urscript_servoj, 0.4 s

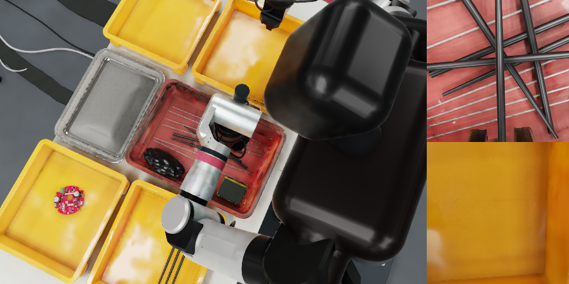R joints -12 -44 -20 -112 -45 108 -80, 252 -424 156, -1 -3 -100, -9 -100 3, 45. L joints -69 20 -69 -98 47 92 -75, 228 -38 96, 0 -1 -100, 97 -26 0, 17. Camera 166 204 1104, 9 -20 -97, -91 -42 0
servoj([-0.2087, -0.7732, -0.3463, -1.9469, -0.7931, 1.8778, -1.3905]) # right
rq_move(0) # right
servoj([-1.2027, 0.3507, -1.2126, -1.7138, 0.8166, 1.6139, -1.3025]) # left
rq_move(158) # left

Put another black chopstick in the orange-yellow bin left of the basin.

servoj([-1.1949, 0.3329, -1.2301, -1.6640, 0.7992, 1.5821, -1.2875]) # left
rq_move(165) # left
